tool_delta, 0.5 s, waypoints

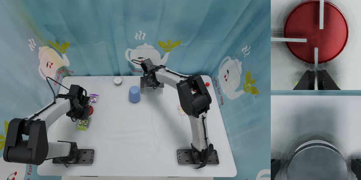R 93 853 532, 1 94 34, 100 -1 -1, 80. L -297 847 316, 1 100 8, 98 0 -19, 3. Camera 874, -1 87 50, 100 1 0

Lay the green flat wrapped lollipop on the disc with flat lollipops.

R498501501500499500460 L500500500500500500523
